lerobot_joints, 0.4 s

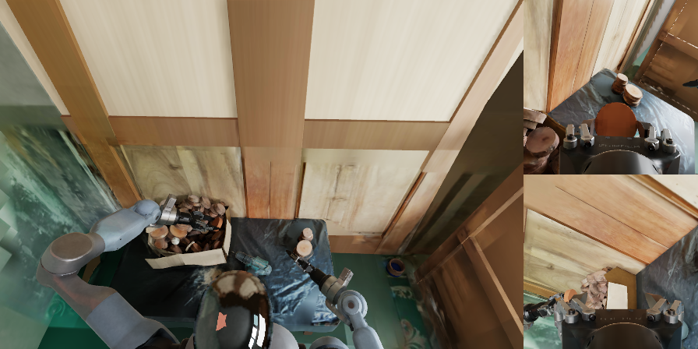R joints -89 50 44 131 108 -33 11, 414 -148 261, 72 64 -26, 11 -47 -87, 87. L joints 116 38 -58 -82 -99 4 53, 540 179 272, 19 -81 -55, -86 -40 30, 63. Camera -99 -56 1296, 68 3 -74, 4 -100 -1
{"right_j1.pos": -88.7, "right_j2.pos": 50.3, "right_j3.pos": 43.8, "right_j4.pos": 130.8, "right_j5.pos": 107.7, "right_j6.pos": -32.8, "right_j7.pos": 11.2, "right_grip.pos": 84, "left_j1.pos": 115.9, "left_j2.pos": 38.1, "left_j3.pos": -58.0, "left_j4.pos": -82.3, "left_j5.pos": -99.4, "left_j6.pos": 3.5, "left_j7.pos": 52.8, "left_grip.pos": 61}

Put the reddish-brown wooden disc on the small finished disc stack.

{"right_j1.pos": -74.7, "right_j2.pos": 54.2, "right_j3.pos": 27.4, "right_j4.pos": 124.4, "right_j5.pos": 119.9, "right_j6.pos": -24.0, "right_j7.pos": 13.5, "right_grip.pos": 83, "left_j1.pos": 130.1, "left_j2.pos": 39.5, "left_j3.pos": -68.3, "left_j4.pos": -88.0, "left_j5.pos": -101.9, "left_j6.pos": -21.1, "left_j7.pos": 46.1, "left_grip.pos": 44}
